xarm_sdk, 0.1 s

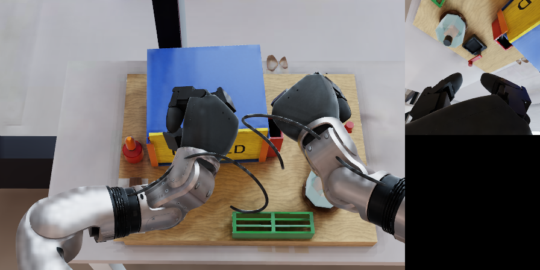R 377 -139 193, 29 -39 -87, 71 70 -7, 28, tips -12 58 127, -12 95 124, -47 34 57. L 389 52 188, 53 43 -73, 73 -67 13, 31, tips 26 57 121, 29 96 126, 51 33 44. Camera 3 2 892, 45 3 -89, 4 -100 -1
right.set_servo_cartesian([377.2, -138.6, 193.2, -175.3, 28.8, 136.8])
right.set_gripper_position(252)
right.move_thumb(-11.7, 58.1, 127.0)
right.move_index(-12.3, 94.6, 124.4)
right.move_middle(-47.3, 34.2, 56.8)
left.set_servo_cartesian([388.8, 52.2, 187.7, 170.0, -41.9, 53.9])
left.set_gripper_position(282)
left.move_thumb(26.0, 56.5, 120.6)
left.move_index(29.0, 95.7, 125.5)
left.move_middle(51.1, 33.1, 44.4)

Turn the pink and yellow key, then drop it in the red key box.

right.set_servo_cartesian([380.1, -129.0, 193.6, -175.6, 29.2, 136.0])
right.set_gripper_position(303)
right.move_thumb(-11.6, 58.7, 126.8)
right.move_index(-12.2, 94.5, 124.4)
left.set_servo_cartesian([361.8, 95.8, 187.6, 163.3, -23.1, 61.2])
left.set_gripper_position(344)
left.move_thumb(25.8, 57.1, 120.6)
left.move_index(28.9, 95.5, 125.5)
left.move_middle(51.0, 33.2, 44.3)
